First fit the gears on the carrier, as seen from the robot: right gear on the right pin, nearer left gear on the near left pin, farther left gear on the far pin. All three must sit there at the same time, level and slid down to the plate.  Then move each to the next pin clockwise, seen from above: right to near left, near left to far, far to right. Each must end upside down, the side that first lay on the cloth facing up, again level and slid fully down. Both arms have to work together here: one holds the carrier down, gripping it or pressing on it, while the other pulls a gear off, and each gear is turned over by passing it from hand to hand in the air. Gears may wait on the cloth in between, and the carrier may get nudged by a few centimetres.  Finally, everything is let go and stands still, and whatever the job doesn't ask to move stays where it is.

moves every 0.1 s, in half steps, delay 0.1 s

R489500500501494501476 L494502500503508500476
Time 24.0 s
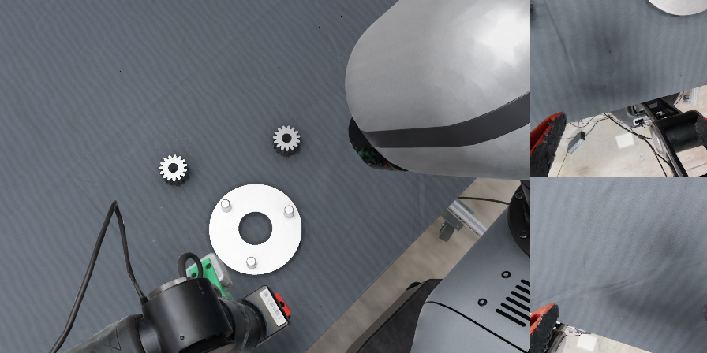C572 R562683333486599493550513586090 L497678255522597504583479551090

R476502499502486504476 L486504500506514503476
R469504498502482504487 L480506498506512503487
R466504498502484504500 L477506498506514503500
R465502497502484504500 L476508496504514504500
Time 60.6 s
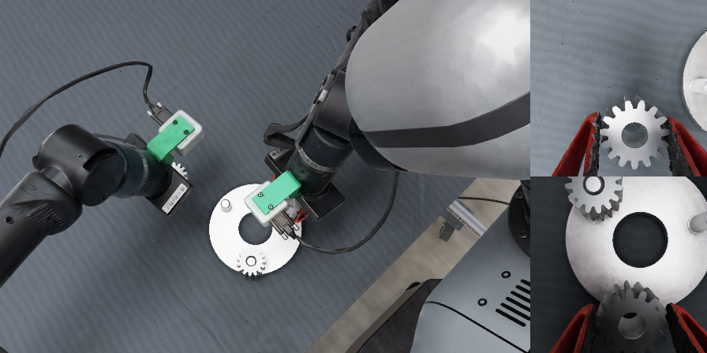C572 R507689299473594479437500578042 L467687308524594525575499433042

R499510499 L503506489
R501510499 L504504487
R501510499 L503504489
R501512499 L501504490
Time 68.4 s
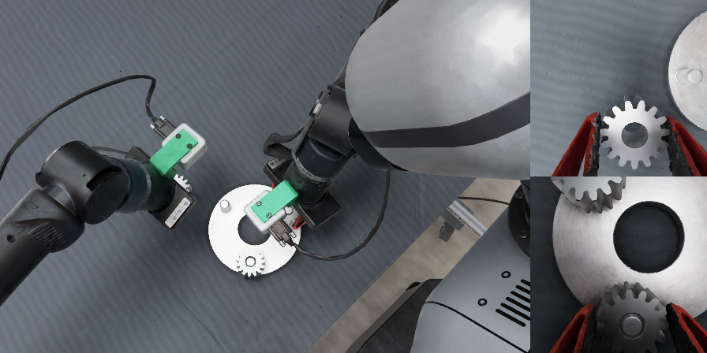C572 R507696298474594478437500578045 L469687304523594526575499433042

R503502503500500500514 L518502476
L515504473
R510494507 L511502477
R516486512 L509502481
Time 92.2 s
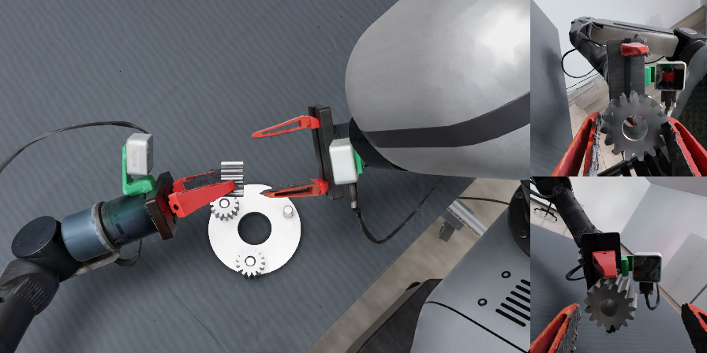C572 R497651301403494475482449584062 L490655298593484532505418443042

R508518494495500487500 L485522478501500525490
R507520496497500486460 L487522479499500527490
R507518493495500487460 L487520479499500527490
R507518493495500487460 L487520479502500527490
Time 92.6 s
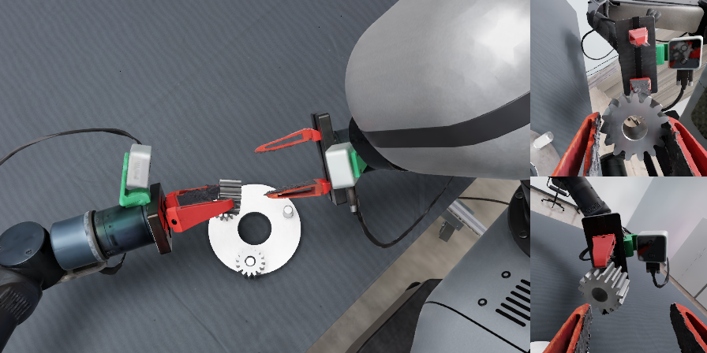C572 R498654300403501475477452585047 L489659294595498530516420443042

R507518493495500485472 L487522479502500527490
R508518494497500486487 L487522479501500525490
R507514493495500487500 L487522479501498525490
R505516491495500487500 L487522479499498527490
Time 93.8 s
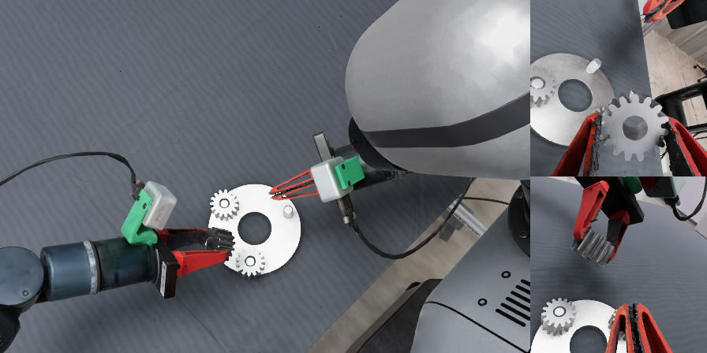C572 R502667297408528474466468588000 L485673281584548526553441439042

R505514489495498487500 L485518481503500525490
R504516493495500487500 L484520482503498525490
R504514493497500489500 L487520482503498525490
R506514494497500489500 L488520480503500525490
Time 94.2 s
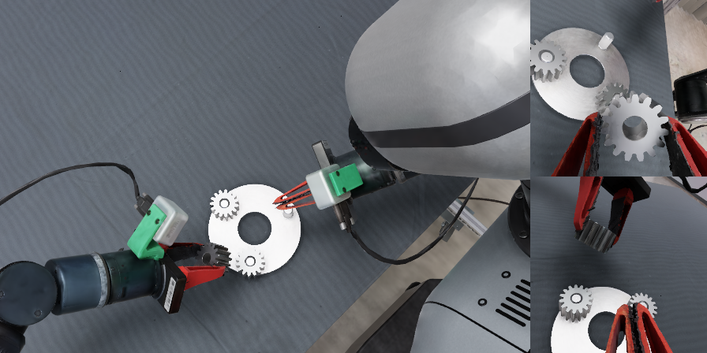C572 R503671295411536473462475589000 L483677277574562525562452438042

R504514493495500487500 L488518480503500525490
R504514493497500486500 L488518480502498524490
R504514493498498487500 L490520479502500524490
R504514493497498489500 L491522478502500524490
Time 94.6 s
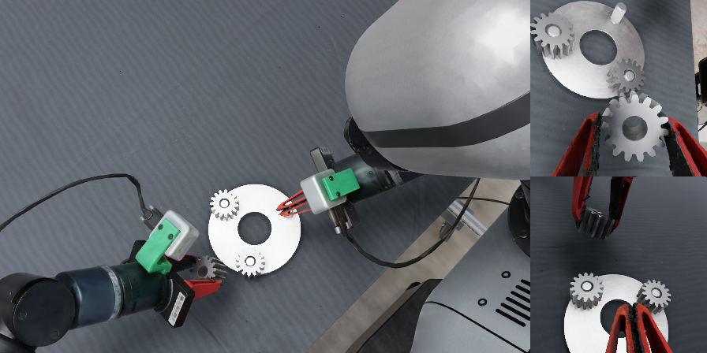C572 R504675294414543472460480590000 L481680274564573525568463437042

R503516494497500489500 L492520479502500524490
R503518494497500486500 L492520479502500524490
R503518494497500486500 L492520479502502524490
R504516496497500489500 L494520478502502524490
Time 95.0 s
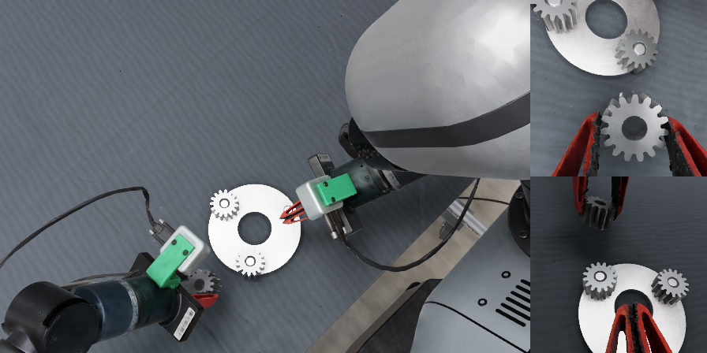C572 R506678292419550470458486590000 L479684270550583525572476436042

R504518496497500489500 L494520478502500524490
R504520496497500486500 L495522479503502525490
R501518496497500486500 L495522479503502525490
R501516496498500487500 L498524482503502520490
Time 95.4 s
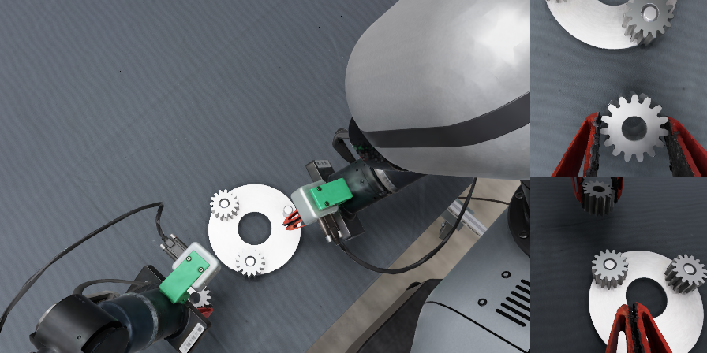C572 R507682290424556468457493590000 L477689267533591525575491434042

R503518494498500487500 L501526484502502516490
R500518494497500489500 L501528487502500507490
R497518494498500490500 L504528493
R493518493 L501530499
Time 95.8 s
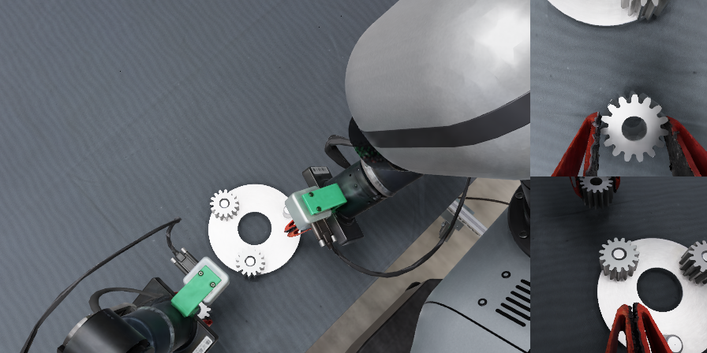C572 R508685289429562466456499590000 L476693263523594524574499433042

R490516490 L499532501
R490514490 L502528504
R490514490 L503522503
R493510493 L503512503503500500521
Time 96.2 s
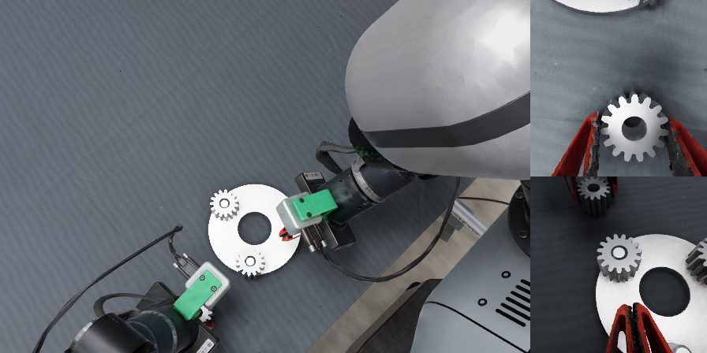C572 R506689288431564467456500590000 L476699263523594525574499433042

R498504496 L500510500501498501521
L500508500501498501514
L499506501
L499504501
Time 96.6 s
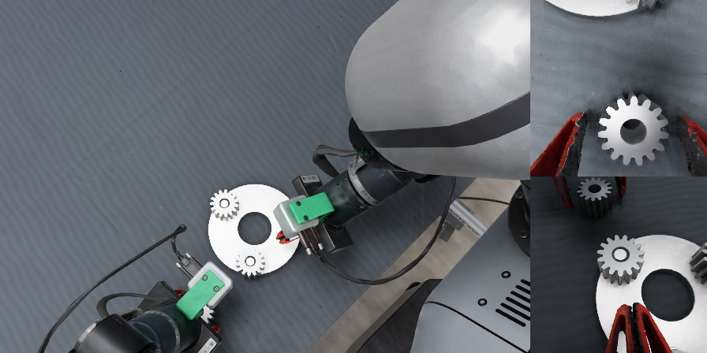C572 R505690287431564467456500590000 L477699263523594525574500433062

L499504501
hold
hold
hold
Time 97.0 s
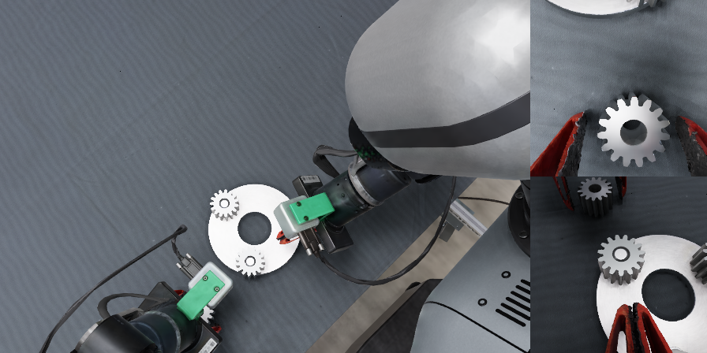C572 R505690287431564467456500590000 L477700263523594526574500433062

L500490500
L500482500
L499478499
L496478499
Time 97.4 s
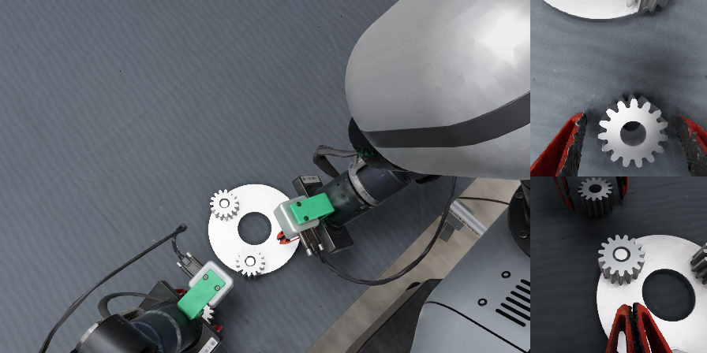C572 R505690287431564467456500590000 L477699263523594526575500433062

L496480499
L497482497
L497484497
L496486496
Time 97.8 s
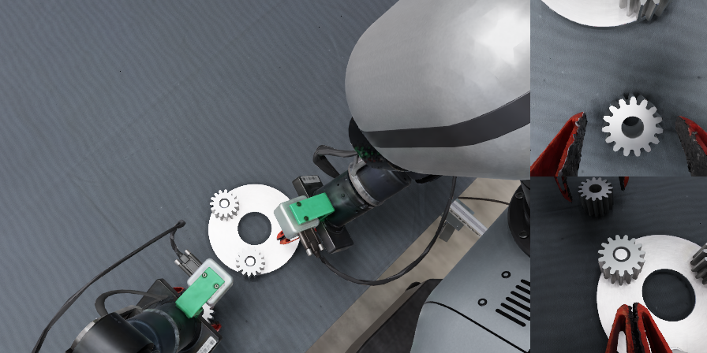C572 R505690287431564467456500590000 L477696264523594526575500433062

L497486497
L497486497
L497486497
L497488497
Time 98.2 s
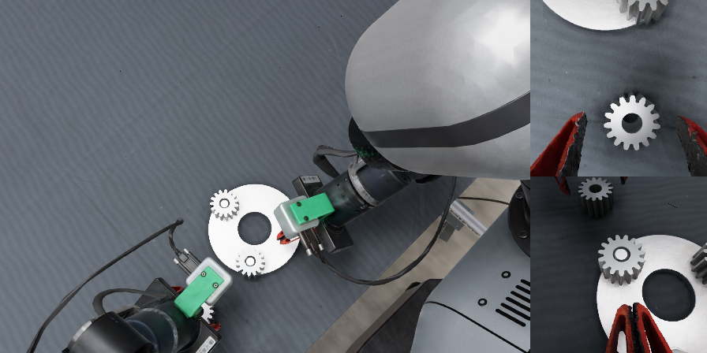C572 R505690287431564467456500590000 L477694264523594526575500433062

L498490496
L498490496
L498490496
L497490497
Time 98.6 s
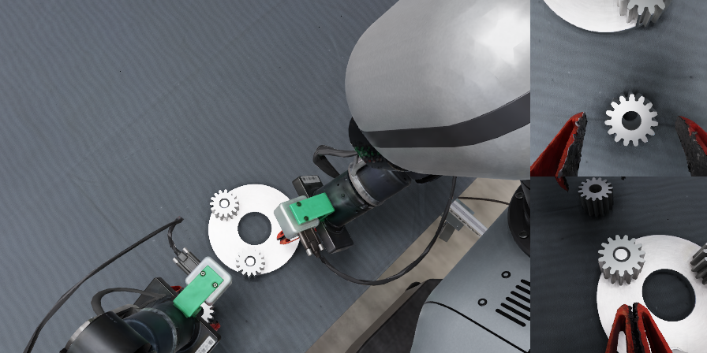C572 R505690287431564467456500590000 L477692263523594526575500433062

L497490497
L497490497
L498490496
L498490496
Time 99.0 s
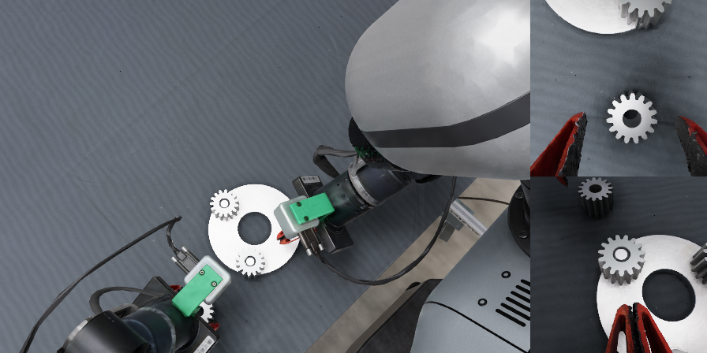C572 R505690287431564467456500590000 L477691264523594526575501433062

L498490496
L497490497
L497490497
L497494497
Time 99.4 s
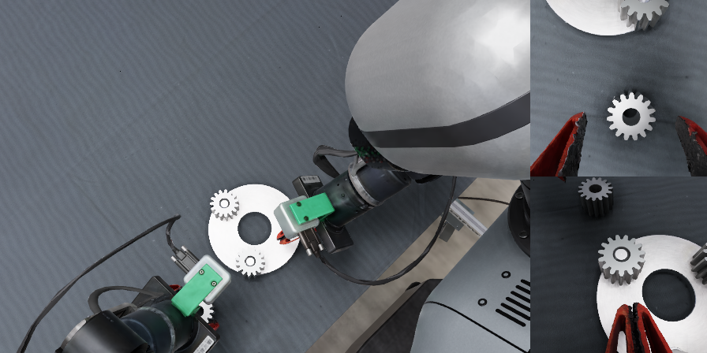C572 R505690287431564467456500590000 L477690264523594526575500433062

L498496496
L498496496
L498496496
L498498496
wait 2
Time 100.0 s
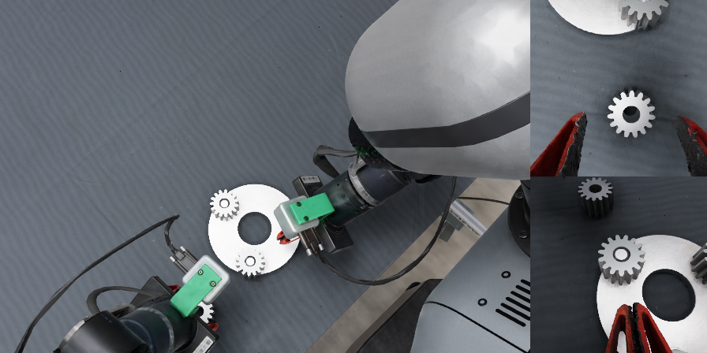C572 R505690287431564467456500590000 L476689263523594526575501433062

hold
L499502516
L501508557
L507512612
L524510655
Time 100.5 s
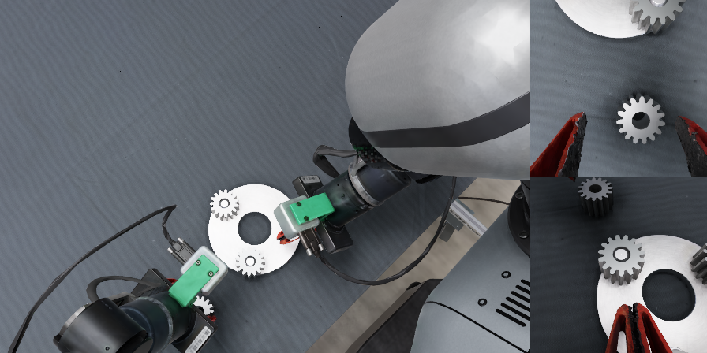C572 R505690287431564467456500590000 L475690268522594525576499435062

L540500670504506498500
L551490653504508498500
L544488608504508498500
L527492553503506500500
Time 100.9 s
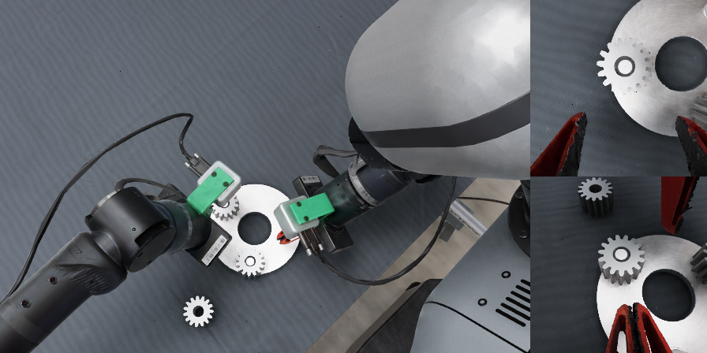C572 R505690287431564467456500590000 L479691293522594525576499435062

L510498518
L503500506
hold
L500500503
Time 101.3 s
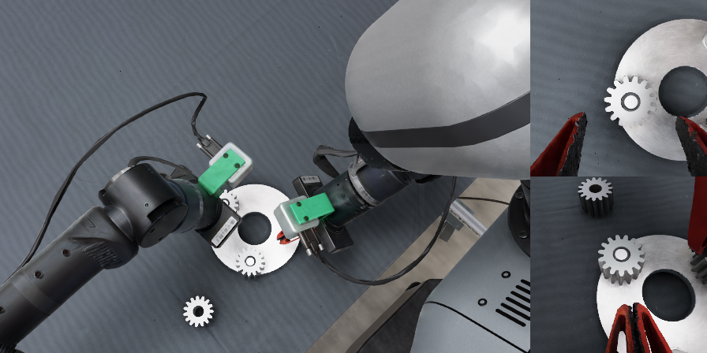C572 R505690287431564467456500590000 L483690299523594525574500433062

L500502503
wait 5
R501508499 L503506503
R503516497 L504512504
R503518497 L504514507
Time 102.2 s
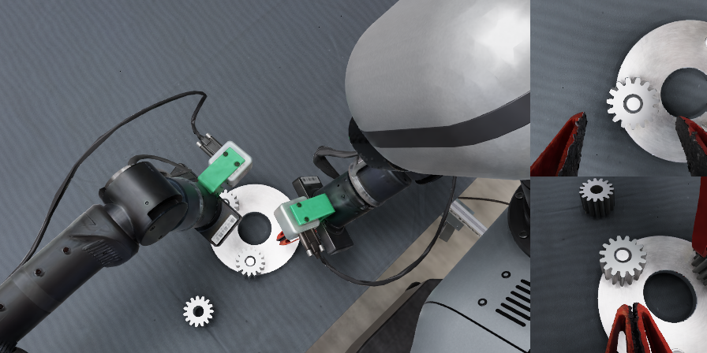C572 R505690287431564466456500590000 L483690300523594525575500433062

R501518499 L507514504
R501516499 L506514503
R503516500 L506512503
R500514500 L504512504
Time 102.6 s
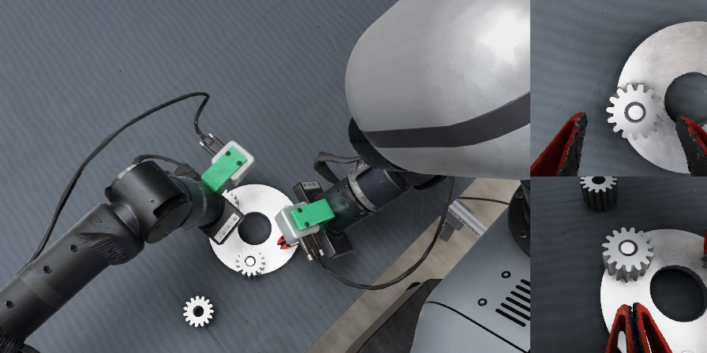C572 R505693286431564466456500590000 L483693301522594525575500434062

R500514500 L504510504
R501512501 L504508501
R501512501 L504508501
R500510503 L503508503
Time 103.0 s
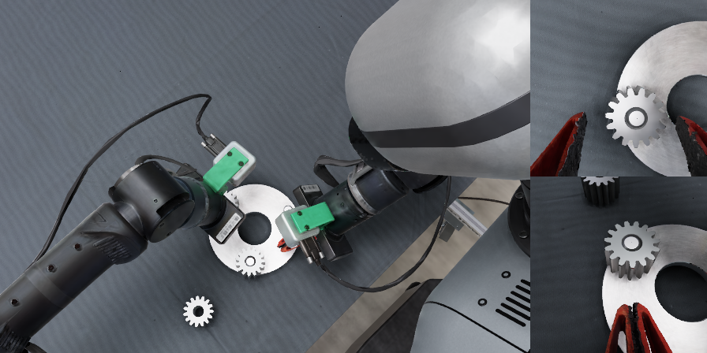C572 R505695285431564466456500590000 L484694301522594525575500434062

R500512503 L504506504
R500510503 L506506503
R502508504 L504506501
R500508503 L503506500
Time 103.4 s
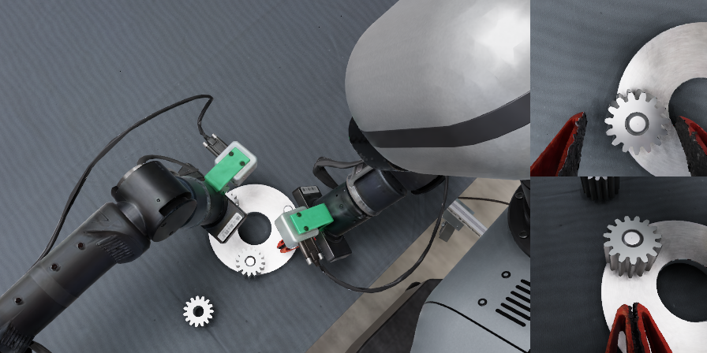C572 R505696285431564466456500590000 L484695301522594525575500434062

R500510503 L501504501
R502510504 L503504503
R501510501 L503506503
R500510503 L503506503
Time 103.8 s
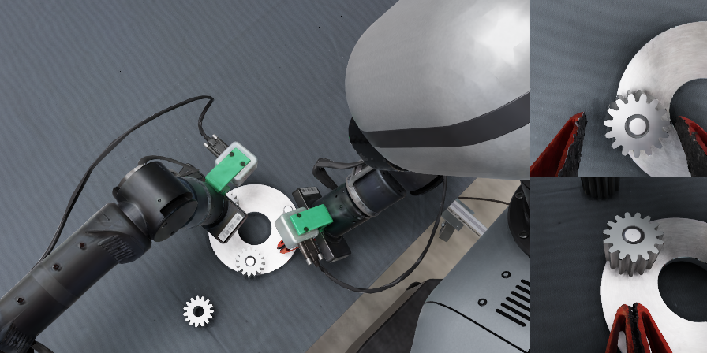C572 R505697285431564466456500590000 L484696302522594525575500434062

R500510503 L503506503
R500508503 L503506503
R503510503 L504506501
R502510504 L504504501
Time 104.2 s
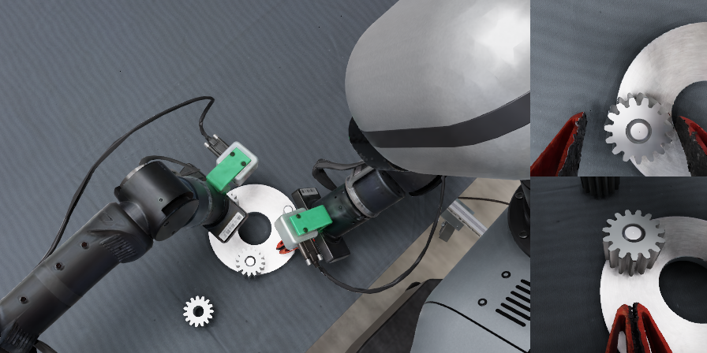C572 R505698285431563466456500590000 L484697302522594525575500434062

R503510506 L503502500501500499466
R503508506 L501502501501500499466
R503508506 L500502500500500500480
R503508506 L497502500501500501487
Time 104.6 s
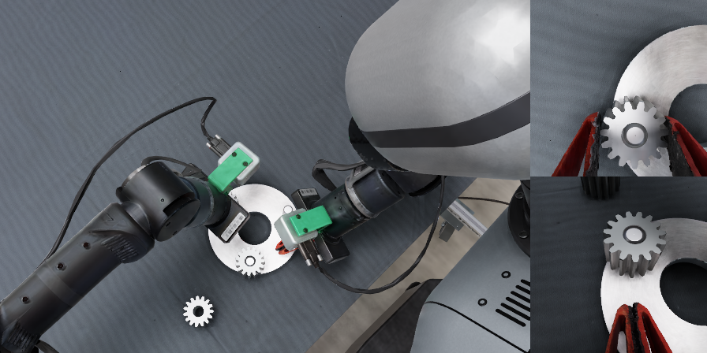C572 R505698285430563465455500590000 L485697302523594525575499434042

R503508506 L497502500501500501487
R503508506 L497502500500500500487
R503508506
R502508504
R502508504
R502506504
R502506504
R502506504
R502506504
R502506504
R502506504
R502506504
R502506504 L499488501
R502508504 L499476501
R502506504 L501470499
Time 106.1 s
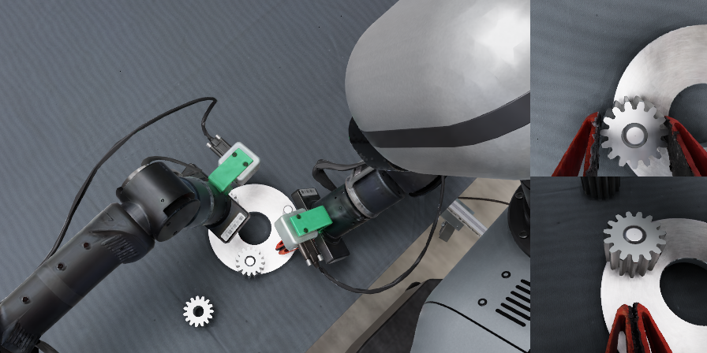C572 R505698285430562465455500590000 L485697302523594525575499433042

R502506504 L499462501
R502506504 L499460501
R502506504 L499460501
R504490504 L499452501501500499490
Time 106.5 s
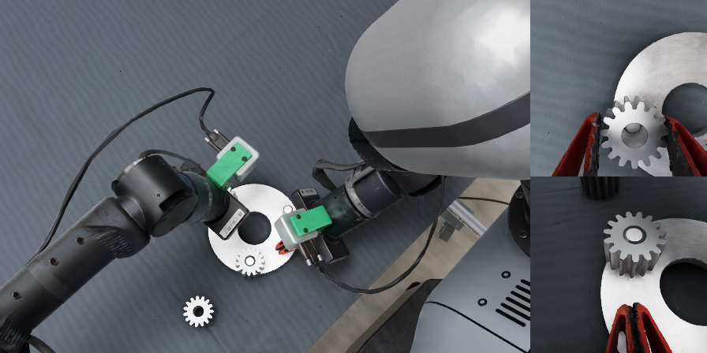C572 R505698285430562465455499590000 L485692302523594525575499434042

R506474506 L500442500501500496490
R504462504 L501454501501500487490
R500454497 L501468501501500482490
R494446492496498507500 L499480499499498480490
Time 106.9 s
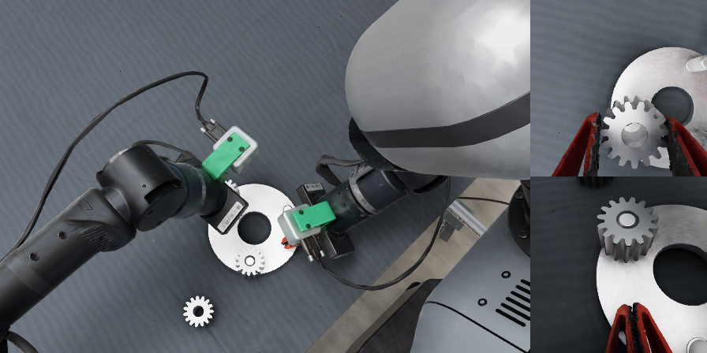C572 R507698287432567468457499590000 L486684302530592525574494433042

R494444489496498507500 L496482499498496482490
R493456487496496507500 L496486499500498489490
R491452489498496517500 L500480500499498480490
R491444495499496524500 L507474498498496465490
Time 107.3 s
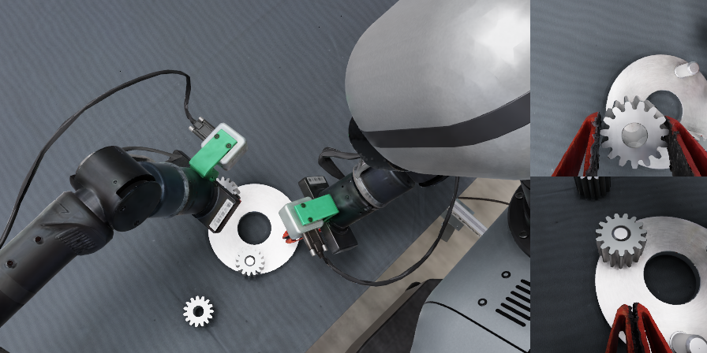C572 R507693288431566469458499591000 L486682302540588525574485434042

R494442497501496528540 L501470501498494462490
R496444502502496530540 L497472500498492462490
R497446500504496531540 L500470500496492460490
R497446503504496531535 L501472499496494460490
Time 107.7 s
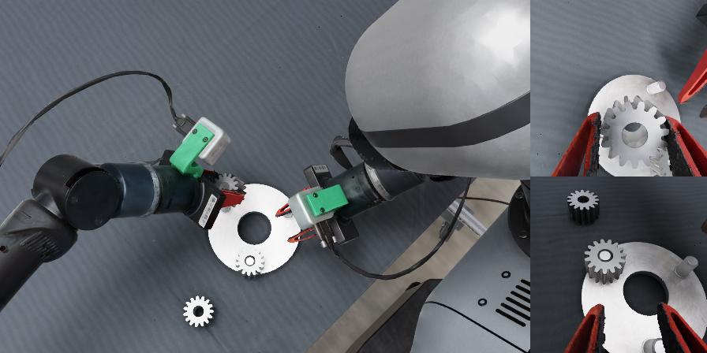C572 R506686291422555472459488590038 L488678302562574525568465435042

R497446500501496531521 L504472498498494459490
R497444503502496530508 L506472500496492458490
R499446501504496531500 L506474500495494459490
R499444501504496531500 L506474500495494459490
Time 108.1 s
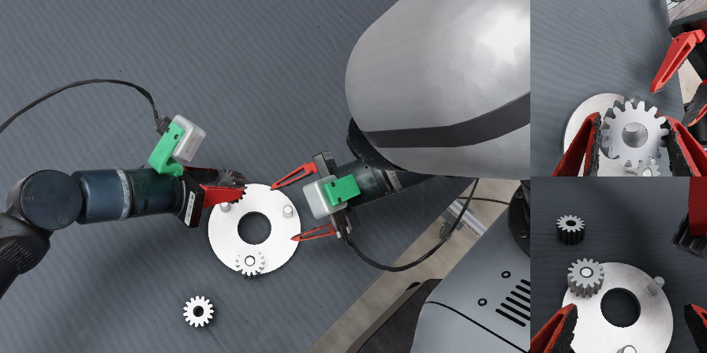C572 R505679295413542475463476590065 L488673302579555527558447438042

R500446503502496530500 L510472498496496458490
R497442503504494531500 L511472497496496458490
R499444501504494531500 L513470498495496456490
R500446503504496531500 L514468500495498456490
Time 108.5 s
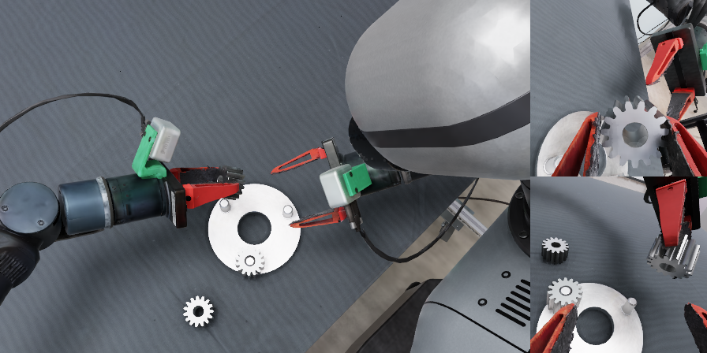C572 R505672298406526476467465588065 L489668302590532530543432441042

R500450503505496530500 L514468500496500455490
R499450504504496528500 L514468500497500456490
R499448504505496530500 L513468501497498456490
R500448503505496530500 L513466501497498456490
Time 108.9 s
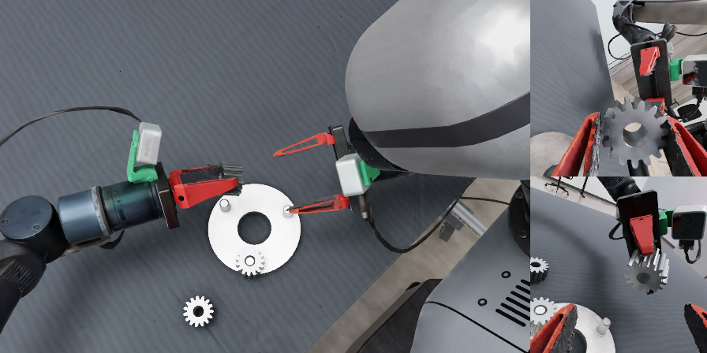C572 R504665301403509477475456586065 L489664302594506532525422443042

R499450501505494530500 L514466500497500453490
R499450501505494530500 L514466500499500455490
R497450500506496525500 L514466502499500458490
R496450496505494521500 L513464501499500458490
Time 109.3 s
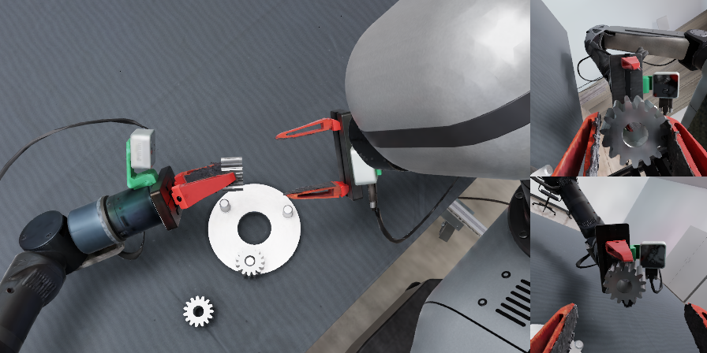C572 R504658304403493477484449584065 L490660303592480535503417445042

R487442490502494516500 L521448501501502473490
R480438489500494508500 L530434501501502487490
R487448485497494506500 L518442498503502494490
R497460480499494507500 L501464496
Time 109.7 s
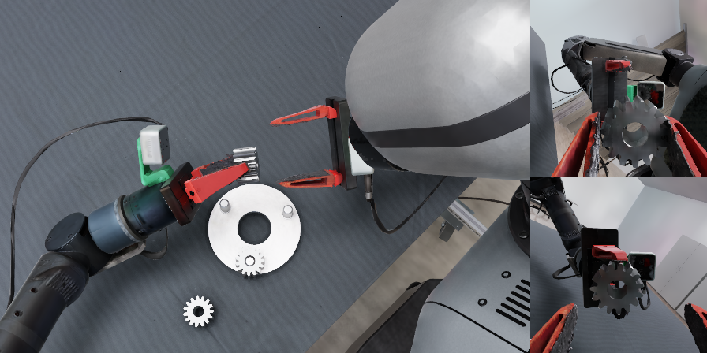C572 R502654306403490478487446583065 L494654303588469536493417445042

R501474482499494507500 L496480499
R501474482497494506500 L499482499
R501476482497494506500 L500480500500504494490
R501474482497494506500 L500480500500504494490
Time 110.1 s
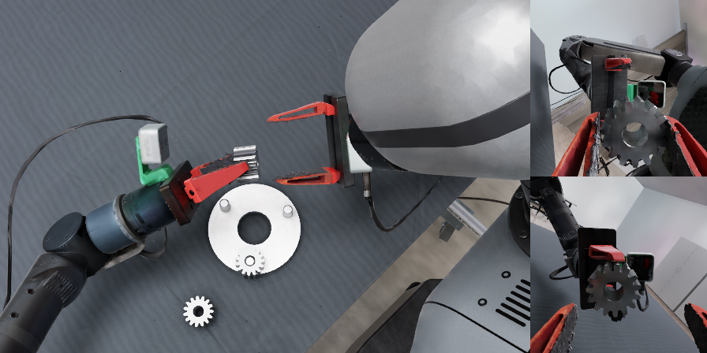C572 R501651306403489478487445582065 L495652303588469536493417444042

R501482487499494504500 L500484500
R501488490 L500492500
R500494497 L500496500
R500496497
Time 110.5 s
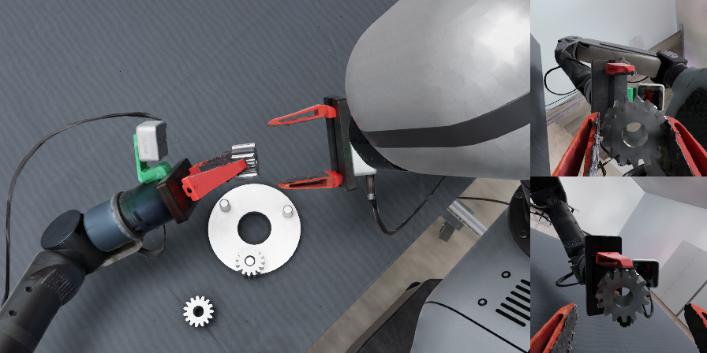C572 R502649304404487475486446583065 L494650303588467535491417445042

hold
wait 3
R491502497
R484506496
R479508496
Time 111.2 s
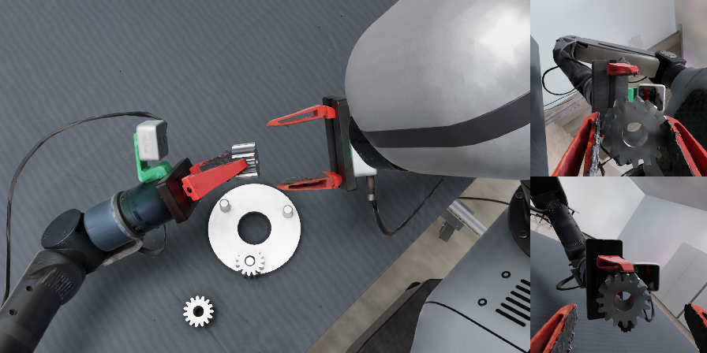C572 R501649303404486475486446583065 L494649303588467535491417445042

R476510496
R476510496
R476510496
R476508499
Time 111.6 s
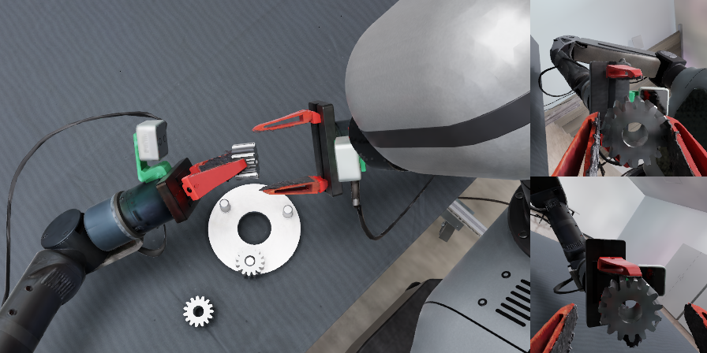C572 R497650302404486474486445583065 L494649303588467535491417445042

R475506501
R484506502500502500463
R493504502500502500463
R499506501499502499477
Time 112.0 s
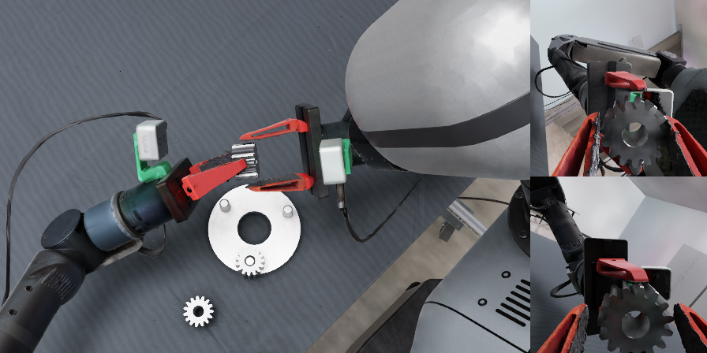C572 R493650302404486474486445583052 L494649303588467535491417445042

R500506503499500499487
R499504501499500499487
R499506504500502497487
R500504503
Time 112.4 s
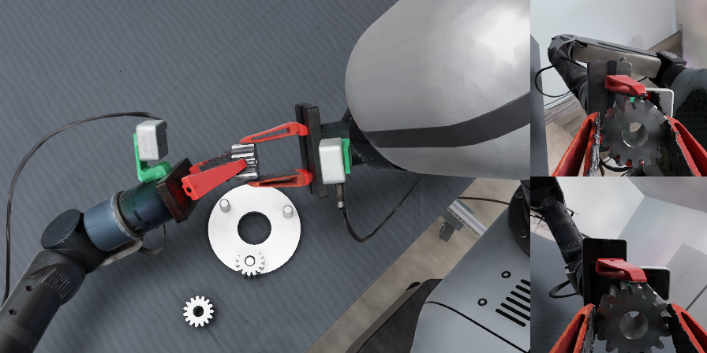C572 R493650302404486474486446583042 L494650303588467535491417445042

R499504501
R499504501 L500500500500500500521
R499504501 L500500500500500500521
L501500499501500501514
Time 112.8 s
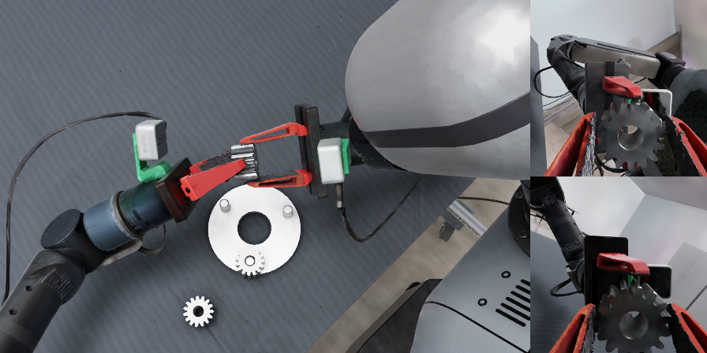C572 R493651302404487475485446583042 L494649303588467535490417445054

R501494499 L501504499
R503494497 L501504499
R503494497 L501504499
R501494499
